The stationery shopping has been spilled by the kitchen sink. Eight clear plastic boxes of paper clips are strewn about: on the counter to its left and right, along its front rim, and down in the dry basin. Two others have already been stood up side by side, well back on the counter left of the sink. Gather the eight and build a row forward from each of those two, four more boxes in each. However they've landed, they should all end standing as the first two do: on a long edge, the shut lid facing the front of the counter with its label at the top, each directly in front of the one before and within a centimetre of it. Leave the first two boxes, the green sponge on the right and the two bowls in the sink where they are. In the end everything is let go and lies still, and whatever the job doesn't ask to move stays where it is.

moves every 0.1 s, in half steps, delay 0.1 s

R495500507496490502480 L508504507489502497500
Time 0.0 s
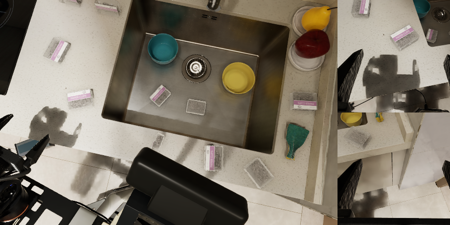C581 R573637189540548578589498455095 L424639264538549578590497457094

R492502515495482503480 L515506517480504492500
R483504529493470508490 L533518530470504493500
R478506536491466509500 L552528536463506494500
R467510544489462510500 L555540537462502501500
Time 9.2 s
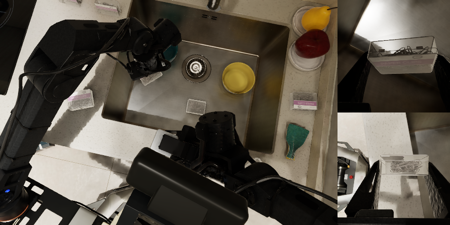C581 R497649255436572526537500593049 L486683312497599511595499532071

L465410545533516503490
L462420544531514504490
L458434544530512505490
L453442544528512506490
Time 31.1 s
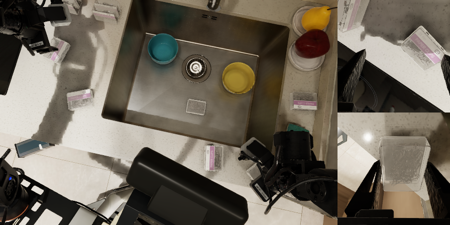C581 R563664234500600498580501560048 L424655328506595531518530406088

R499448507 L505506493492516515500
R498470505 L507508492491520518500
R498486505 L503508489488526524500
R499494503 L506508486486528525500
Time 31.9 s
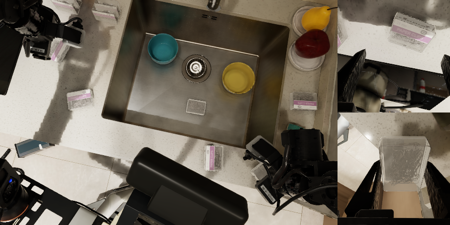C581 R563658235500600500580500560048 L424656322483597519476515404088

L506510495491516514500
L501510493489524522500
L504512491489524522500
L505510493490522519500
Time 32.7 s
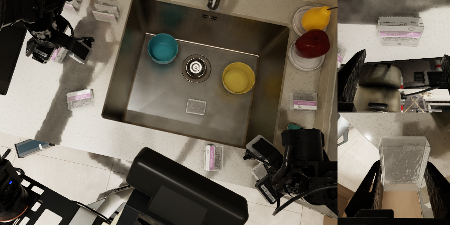C581 R563658235500600500580500560049 L425658320470594514457500410088

L501504502
L501502502
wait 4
L496518505506500511500
L492536506511498521500
L491556500508498525500
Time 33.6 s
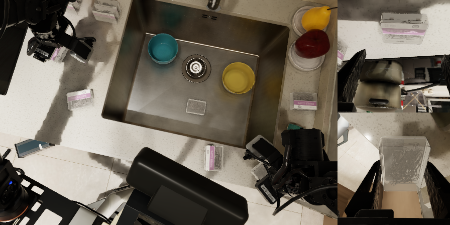C581 R563658235500600500580500560049 L424660322463591520458502409088

L487564497507500526500
L489558497501500515500
L491548496
L490532498
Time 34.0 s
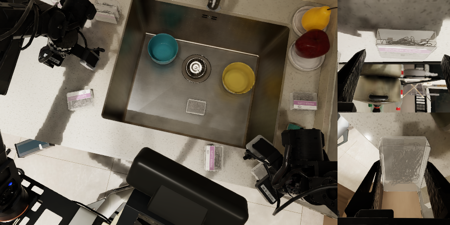C581 R563658235500600500580500560049 L422669322453585523458501409088

L492522497
L494512497498500501466
L496506497498500501466
L496502497498500501479
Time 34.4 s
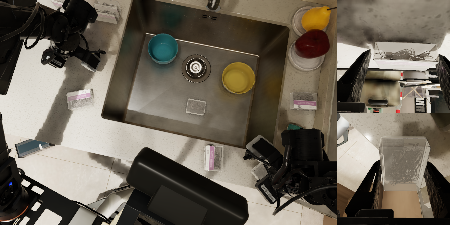C581 R563658235500600500580500560049 L422672322453585522458501409066

L497502499500500500489
L497504499500500500489
L496502497498500501489
L498492496
L501480497
L504458498
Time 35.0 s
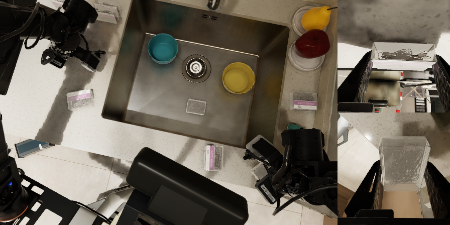C581 R563658235500600500580500560049 L421672321452585521458498409066

L510440502
L513424504505500497490
L515418503507502496490
L509442504505500497490
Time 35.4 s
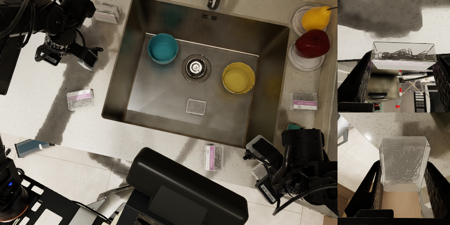C581 R563658235500600500580500560049 L422663321451585520458497409066

L505468504
L504488503
L503494501
L501494502
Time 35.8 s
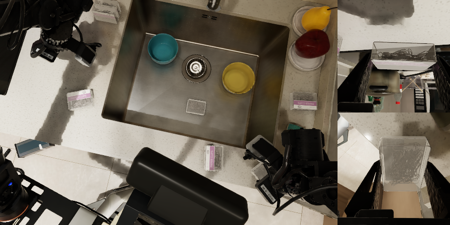C581 R563658235500600500580500560049 L423658321452585521458499409066

L501494502
L501494502
L501494502
L501496502
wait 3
R493494504497504508490 L504496500505494493490
R486490507494508519490 L508494503510488484490
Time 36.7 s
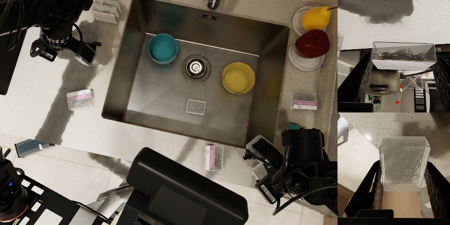C581 R562657235499600500580501560049 L423657321453585521459500409066

R472486519492512524490 L512492505513482477490
R461486525490512525490 L510490506516476474490
R450488530491510527490 L513492507515476472490
R446492530491510527490 L514492509515476472490
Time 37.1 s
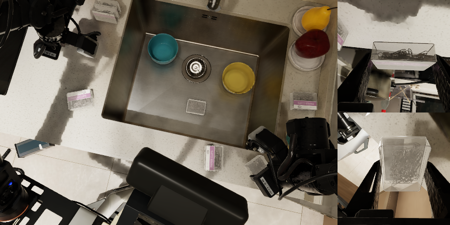C581 R555653239480598496583520552048 L426656323466591524476516404066

R442496532492508524490 L517494511515476472490
R441496530491506522490 L517498511516476474490
R439498529492506524490 L517500511516476474490
R439500529492508524490 L519500510515476472490
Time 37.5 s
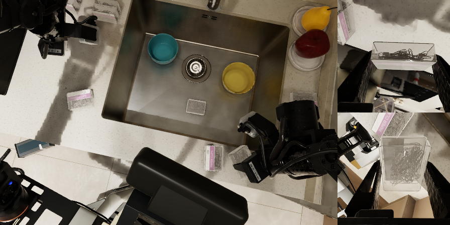C581 R543651245463592493581536546049 L431655325479593529498529404066

R441502530491508522490 L522500511515476472490
R441504530491506522490 L522500511515476472490
R441506530491506522490 L522502511515478472490
R439506529491508522490 L520504512515478472490
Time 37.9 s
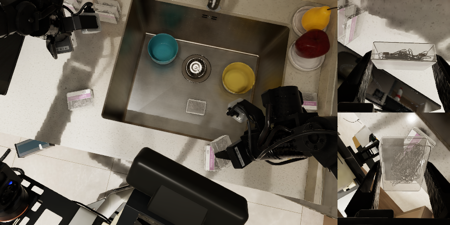C581 R532651251448585491577551539049 L436655328492593537522537410066

R440508531493508522490 L522504511515476472490
R440508531493506522490 L522506511515476472490
R441508530494508519490 L524506512515478472490
R441508530494508519490 L526508511513478473490
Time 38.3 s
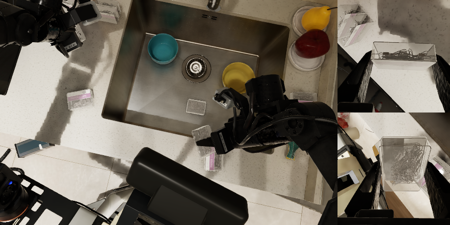C581 R520651257435576491571564531049 L440656331502589546546540421066

R439506529495506521490 L526508511513478473490
R438506532495506521490 L526510511514478470490
R439508529495508521490 L525512510514478470490
R439508529495508521490 L525514510513480473490
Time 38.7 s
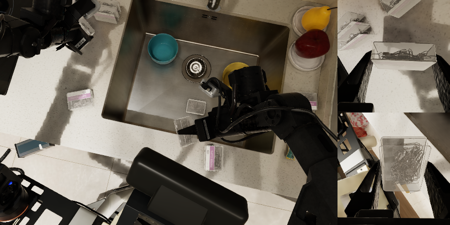C581 R510651263426567492563573525049 L444656334510582556565537433066

R439508529495508521490 L523516510511480474490
R439508529493508522490 L521520510511478474490
R438508528492508524490 L519522510511476474490
R438508528494508528490 L520524508511478474490
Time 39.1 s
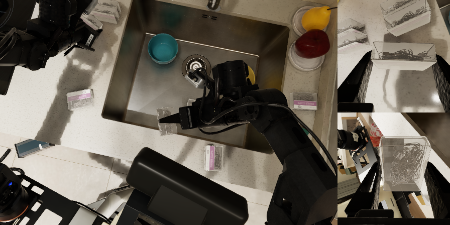C581 R499651269416554495553583518049 L449657337516573566582528449066

R442508528492508529490 L518526509511478474490
R448508525491508530490 L516530510511478474490
R454508524492506529490 L514532509511478474490
R460508518492506529490 L513534507510480475490
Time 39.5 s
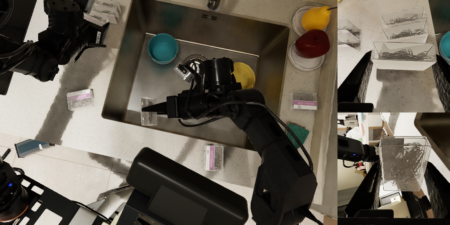C581 R488650275407536498535593510049 L453658340517562577593514467066

R468508517491506527490 L509534504508482480490
R472508512490504525490 L506530503507484483490
R476506510490502523490 L505534506503492489490
R480508508491502522490 L505538509
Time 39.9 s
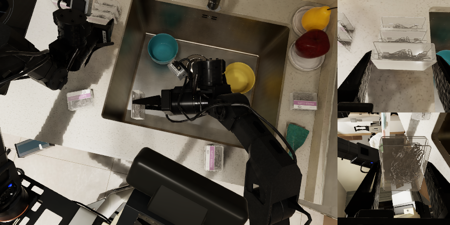C581 R482650279402517501517598503049 L455661342516553583598501480066

R483508506492502520490 L502534508
R485510506491500518490 L502526508
R485506506491500518490 L501516506
R486508507491502518490 L500512504
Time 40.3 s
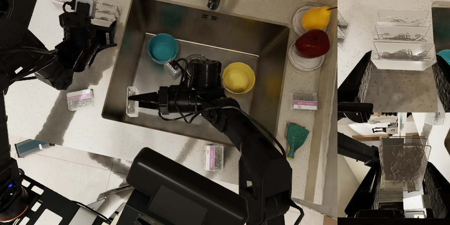C581 R478650281400502501502600495049 L455666343516554583598501481066

R485508506493500517490 L497508504500502500518
R485506506493498517490 L499504503500502500518
R489506501497500511490 L498504501501500502513
R495506498 L498506501
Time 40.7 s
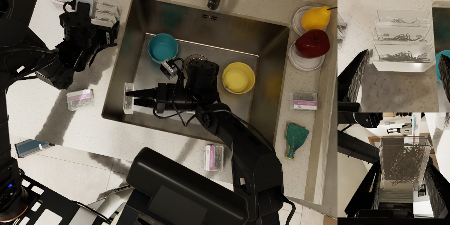C581 R476651282400491502491599491048 L455666344516553583598501481083

R498502496 L495498487
L492490472
L490474458
L493462456
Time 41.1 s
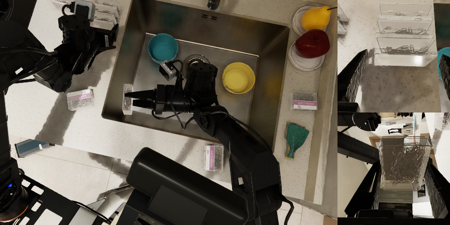C581 R475651282400491502491599490048 L454666341515554583598502481083

L496460462
L495464469
L496470475
L496474479
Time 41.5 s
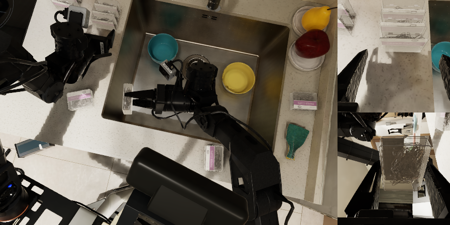C581 R475651282400491502491599491049 L453660334516554583598502481083

L498478483
L497482486
L497486486
L497486486
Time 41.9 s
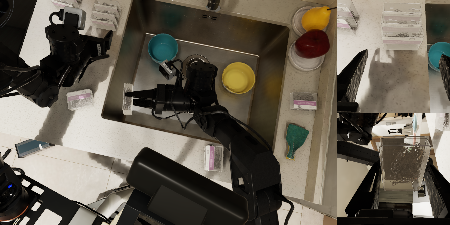C581 R475651282400491502491599491049 L453657332516553583598501480083

L497488486
L496490488
L498494492
L500498496
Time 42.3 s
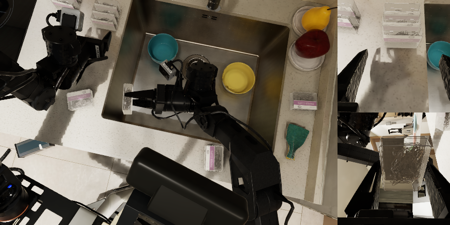C581 R475651282400491502491599491049 L452655330516553583598501480083

hold
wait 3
L499494489496512500505
L500488482496522500505
L495476469496528502500
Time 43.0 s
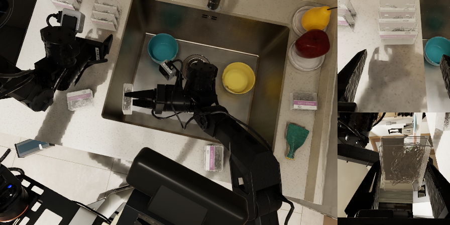C581 R475651282400491502491599491049 L453655328523555580596501472088

L497470454496532502500
L497466443497532499500
L498464440497532499500
L501470436497532499500
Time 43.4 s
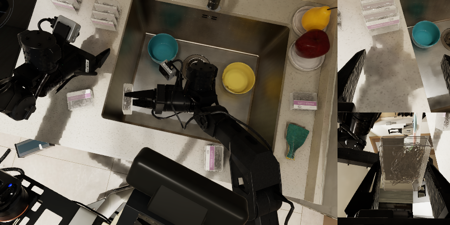C581 R475651282400491502491599491049 L454651316541559569586500450088

L501470436499530498500
L505476435500532500500
L506478434498534501500
L509482439497534499500
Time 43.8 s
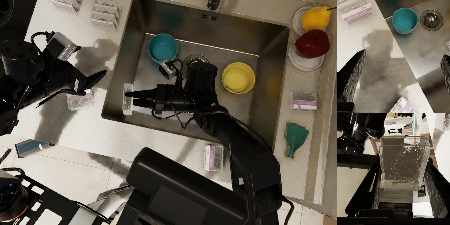C581 R475651282400491502491599491049 L455648303556561556571498430088

L508482446500534500500
L510488454498536501500
L510490459496536500500
L510490472497536499500
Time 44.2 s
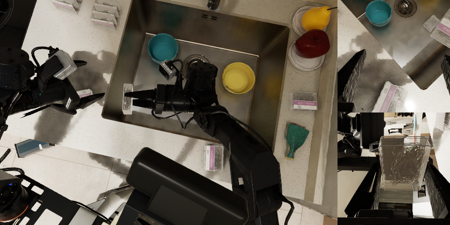C581 R475651282400491502491599491049 L457646291568563536550496414088

L510490477498534501500
L510494481498532501500
L511494483497532499500
L510498488497528499500
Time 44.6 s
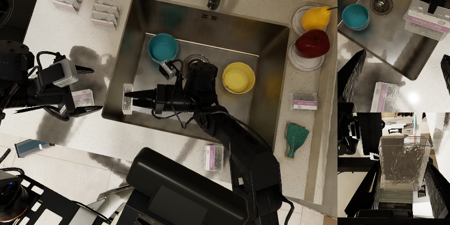C581 R475651282400491502491599491049 L460645286575563518526495404088

L509502491496524500500
L505504497496512502500
L504502498496512502500
L507500492497518499500
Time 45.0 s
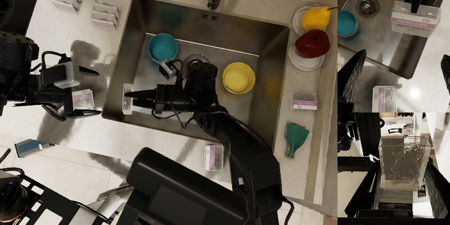C581 R475651282400491502491599491049 L461645283576564507513494401088

L506500495496514497500
L506504495497514499500
L507504492496518500500
L506502495496514500500
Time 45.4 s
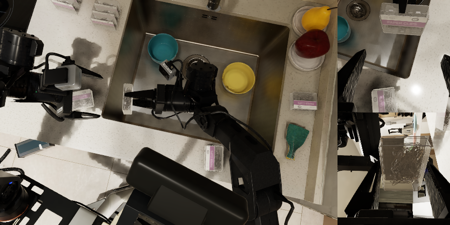C581 R475651282400491502491599491049 L462645282577564498503493400088

L504502500497506499500
hold
hold
hold
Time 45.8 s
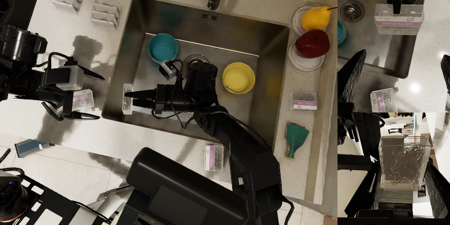C581 R475651282400491502491599491049 L462645281577564494499492400088

hold
hold
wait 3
L521510502
L541520506
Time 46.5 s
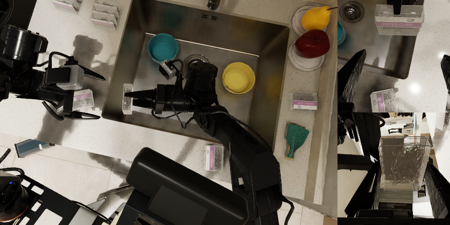C581 R475651282400491502491599491049 L464645282577563494499492400088

L532518501
L527520495
L528520497
L529518494496498502500
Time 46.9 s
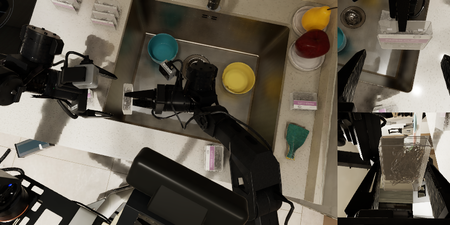C581 R475651282400491502491599491049 L471648283577563494499493400088

L520516494
L515514494
L514514497
L513512495
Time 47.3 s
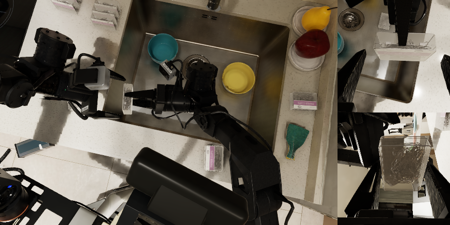C581 R475651282400491502491599491049 L475650282577563494499492400088

L512512496
L505508497
L505508497
L508510498
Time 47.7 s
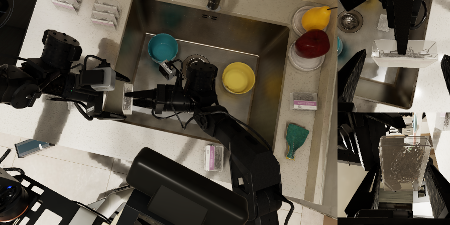C581 R475651282400491502491599491049 L477651282577563494499491400088

L506508499498500501466
L502506499498500501466
L499504498500500500479
L499502498500498500489
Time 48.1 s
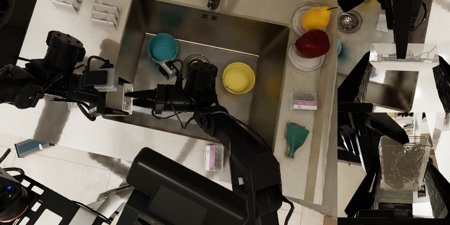C581 R475651282400491502491599491049 L478652282577563493499491400067

L498502501501498502489
L500502500501500502489
hold
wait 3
R499502498500498500528
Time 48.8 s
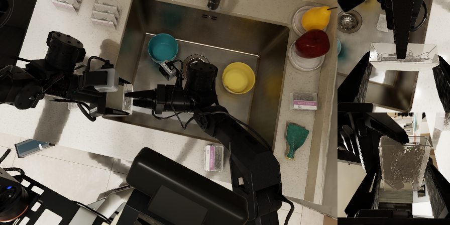C581 R476651282400491502491599491049 L478652282577563494499491400067

R500500500500498500528
R503502501500500500518
R504506500
R520508499
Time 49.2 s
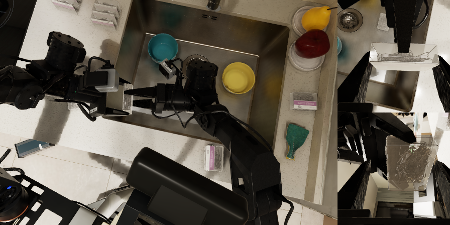C581 R475650282400490501490599491074 L478652282577564494499492400067

R536508500
R553506502 L488500515499488498490
R566508506 L475500531501478497490
R557508506496508488506 L459502546503470501490
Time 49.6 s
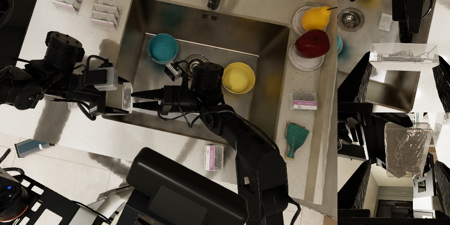C581 R483651281401490500490599491074 L476653284577564499506491401067

R543508505494514480506 L452500552504470500490
R551502503493518474500 L451498557506470499490
R564498503492522471500 L448500556505470502490
R579496504492522471500 L448502556505472502490
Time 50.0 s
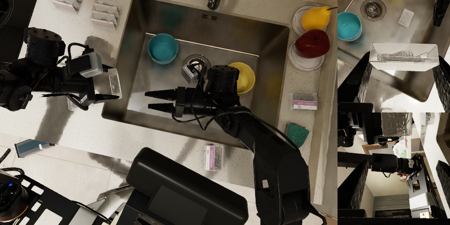C581 R491653281401507512505599485080 L467653295575564516526494404067

R586496505494522471500 L449502558504472500490
R583498504494522471500 L449504558503472501490
R582500503492522472500 L448508556501472502490
R581498501492522472500 L450506555503472501490
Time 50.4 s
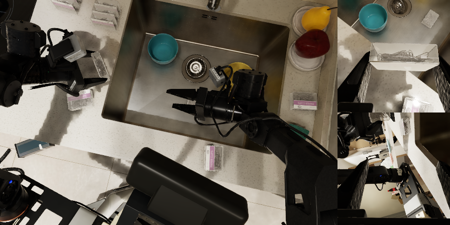C581 R506654282407527526521595478080 L457654306570564531544496410067

R583498500492522472500 L449506558503472501490
R583498500492522471500 L449508558503472501490
R584500502492522471500 L449510558503472501490
R581498501492522471500 L450508560504472503490
